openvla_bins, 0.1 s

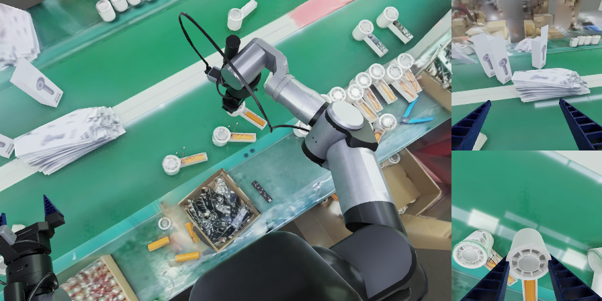R 32 -153 1006, -14 18 97, 56 -80 22, 52. L -513 144 773, -44 -75 50, 90 -41 17, 103. Camera 1023, 0 -27 -96

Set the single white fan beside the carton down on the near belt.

127 129 131 128 128 128 28 128 128 128 128 128 128 255
